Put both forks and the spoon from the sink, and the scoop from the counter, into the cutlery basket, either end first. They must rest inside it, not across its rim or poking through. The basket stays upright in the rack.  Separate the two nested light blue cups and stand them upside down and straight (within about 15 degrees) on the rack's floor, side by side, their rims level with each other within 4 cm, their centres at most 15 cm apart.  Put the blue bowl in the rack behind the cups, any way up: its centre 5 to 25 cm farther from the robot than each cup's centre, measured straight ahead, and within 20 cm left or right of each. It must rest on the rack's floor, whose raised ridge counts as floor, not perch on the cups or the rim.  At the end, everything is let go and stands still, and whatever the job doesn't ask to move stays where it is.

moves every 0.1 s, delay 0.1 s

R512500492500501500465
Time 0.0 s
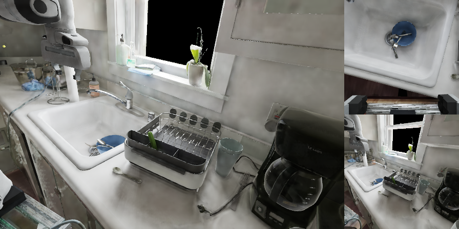C525 R410548411499600501592501461079e364464305

R525500484500501500465
R542500473500502500481
R548500468
R554501463500502499507
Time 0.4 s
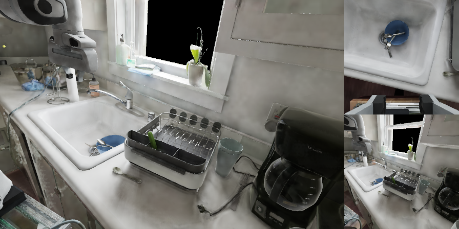C525 R422548403499600501591501459040e363464304

R557501461500503499500
R557500460500503500500
R557501459499502500500
R555502458499502500500
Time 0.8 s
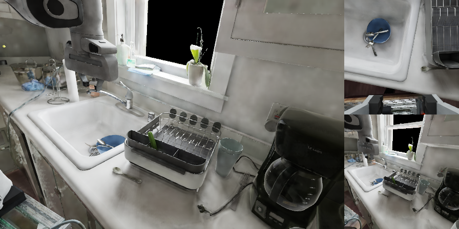C525 R445548386499600501589501455044e363464306

R554503457500503499500
R553503455
R553503453500502500500
R548503455499503500500
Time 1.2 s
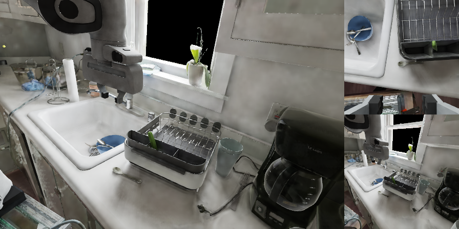C525 R467550367500600501587500451044e368461311

R545503457499502500500
R535503466500501500500
R528503472500502500500
R514501488
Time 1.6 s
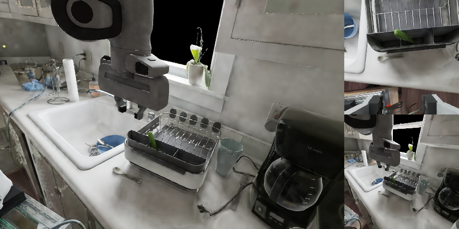C525 R483551350500600500585500448044e375459316

R505500498
R500500503
hold
hold
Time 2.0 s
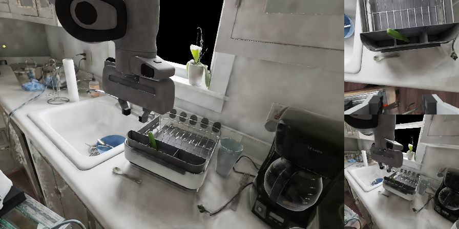C525 R486551348500600500585500447044e377459318

hold
R493507507502504501534
R486515515503508502534
R477525525504511502522
R473529530505514502500
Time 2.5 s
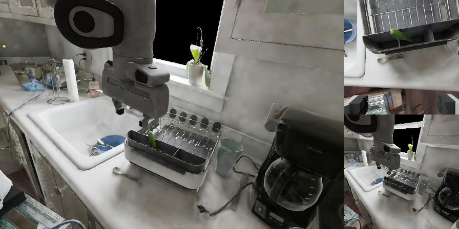C525 R480557354497600503579504438079e377459318

R468536533506518502500
R467540533506520502500
R471547530505524498500
R477552525504527494500
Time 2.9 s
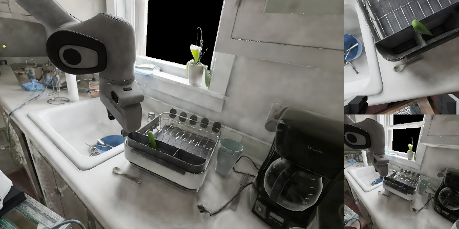C525 R469571365497599512560511421078e379458321

R485559516501530489500
R490562510499533486500
R498558502496531484500
R502553498495528484500
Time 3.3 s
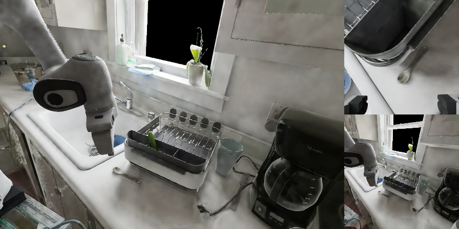C525 R462595371518598510519507402078e391459338

R506539495495523486500
R505531498495519488500e526533571
R503518498498510495500
R504504498
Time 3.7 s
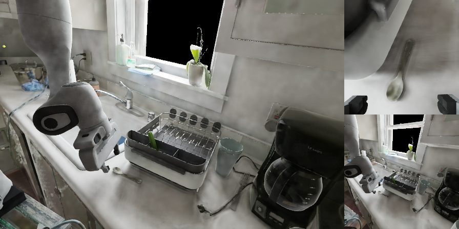C525 R463611369536593496489500401078e407469367

R502496503
hold
hold
hold
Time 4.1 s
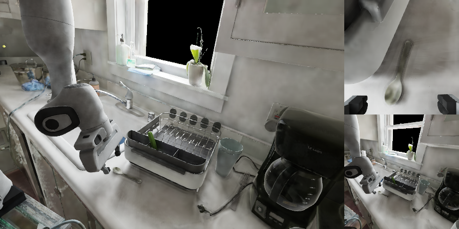C525 R464611369535593496488500401078e409471369

hold
R503510498
R506520496
R507526496500499499500
R505524499
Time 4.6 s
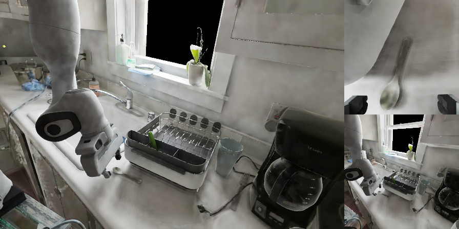C525 R465617367536593495489499401078e414475372

R501516503
R501511502
R501506501
R500506500
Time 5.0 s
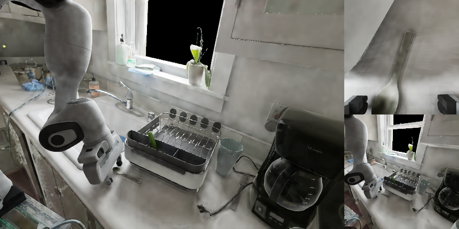C525 R465622368536593496489499401078e420481376

R500504500
hold
hold
hold
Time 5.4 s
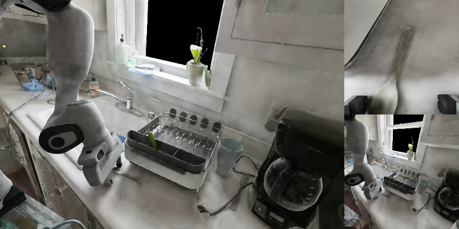C525 R465623368536593496489500401078e421482376

R501500500500500501495
R500500500500500501495
R500499501500500500494
R500499502500500500494
